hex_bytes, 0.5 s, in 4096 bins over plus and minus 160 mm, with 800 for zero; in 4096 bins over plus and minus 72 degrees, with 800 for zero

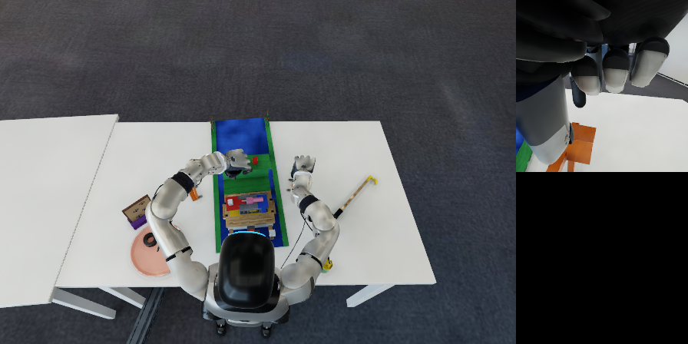R 167 993 606, 3 99 17, -17 17 -97, 29, tips -12 -77 125, -13 -119 124, -1 -83 78, 13 -85 73, 29 -88 66. L -45 893 524, 7 99 -14, 86 1 52, 26, tips 20 70 133, 19 110 132, 19 80 82, 32 83 74, 44 86 63. Camera 1119, 2 86 51, 100 -2 0

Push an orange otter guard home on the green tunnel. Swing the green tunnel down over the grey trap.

7FF8068087FB7FA7F69C5800800800800800800800800800800800800800800800ACD8F38A279DB70A00A4B800800800800800800800800800800800800800800800
